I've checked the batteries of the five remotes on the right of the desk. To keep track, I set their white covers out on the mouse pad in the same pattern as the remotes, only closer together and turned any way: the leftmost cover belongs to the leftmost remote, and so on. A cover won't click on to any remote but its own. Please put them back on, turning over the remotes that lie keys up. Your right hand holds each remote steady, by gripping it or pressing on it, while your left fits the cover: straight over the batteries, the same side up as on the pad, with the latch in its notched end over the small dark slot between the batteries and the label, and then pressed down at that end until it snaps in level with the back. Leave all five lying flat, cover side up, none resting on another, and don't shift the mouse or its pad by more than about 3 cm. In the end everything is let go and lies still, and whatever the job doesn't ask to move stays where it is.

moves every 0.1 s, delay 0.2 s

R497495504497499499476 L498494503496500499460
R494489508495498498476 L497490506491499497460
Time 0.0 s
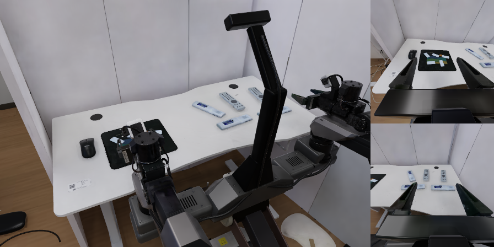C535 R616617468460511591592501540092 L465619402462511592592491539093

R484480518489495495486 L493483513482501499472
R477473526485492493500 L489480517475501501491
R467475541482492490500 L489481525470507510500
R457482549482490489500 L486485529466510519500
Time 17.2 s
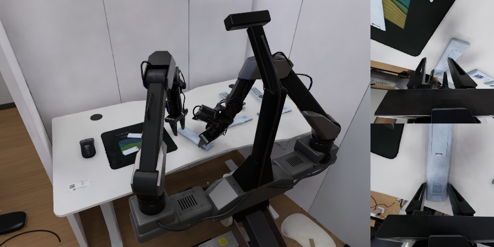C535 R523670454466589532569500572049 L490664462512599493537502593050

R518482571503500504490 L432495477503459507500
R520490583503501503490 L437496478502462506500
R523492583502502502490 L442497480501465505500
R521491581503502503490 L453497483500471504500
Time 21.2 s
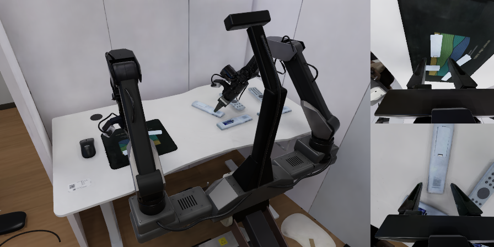C535 R543661512454585524545500589067 L449664446500600500446500584050

R546501482499463499500
R541499484499466500500
R537498487498469500500
R530499489498474500500
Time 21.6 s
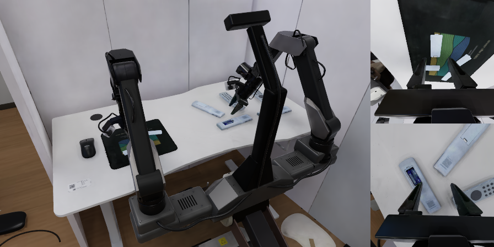C535 R561662504450586496489499599067 L449664446500600500446500584050

R524499493499480500500
R516500495499487500500
R510499497499492500500
R504499499500496501500
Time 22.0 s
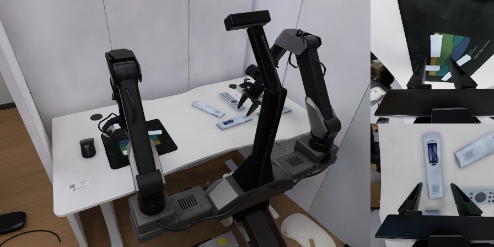C535 R571661500455587480458500591067 L449664446500600500446500584050

hold
hold
hold
R500507503500499500500 L500505499
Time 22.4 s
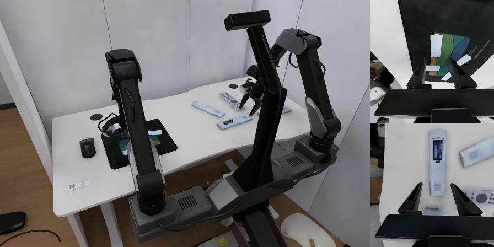C535 R572661499455587478455500589067 L449664446500600500446500584050

R500514504500498500500 L499510498
R501521504 L499515496499501500500
R501522504500498500500 L499519496
R500519502 L500519496
R500517500 L500517496
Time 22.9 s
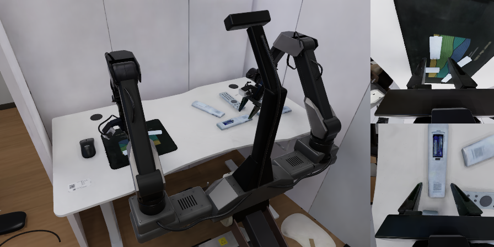C535 R572668501456587477452499588067 L448668446499600502447498584050

R500509500 L500514497
R500504500 L500513498
R500500501500500500469 L500509499499501499471
R500500501500500501469 L501505498499500499471
